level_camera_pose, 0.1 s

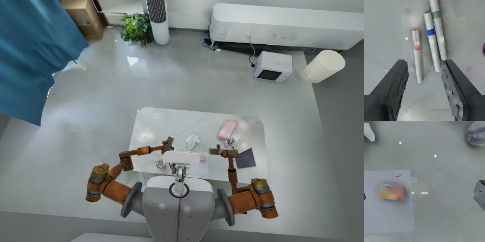R 309 1356 223, 2 96 27, 100 0 -8, 84. L -110 1441 257, 3 100 3, -40 4 -92, 24. Camera 1591, 1 94 34, 100 -1 0
R577839306502596527600500492084 L473860314503600503460504408024

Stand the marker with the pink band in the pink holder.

R576840305502596527600501492084 L476869318482598507464500407023
